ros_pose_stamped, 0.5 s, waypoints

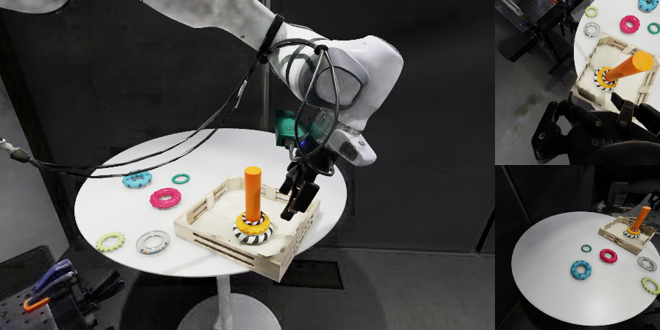R 581 -175 161, -30 31 -90, 74 67 -1, 88. Camera 184 -484 528, 61 64 -48, 72 -69 -1
pose: {position: {x: 0.5807, y: -0.1750, z: 0.1611}, orientation: {x: -0.397, y: -0.891, z: -0.084, w: 0.203}}
gripper: {position: 0.0878}

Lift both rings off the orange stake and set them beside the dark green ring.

pose: {position: {x: 0.6257, y: -0.1328, z: 0.1176}, orientation: {x: -0.466, y: -0.832, z: -0.146, w: 0.264}}
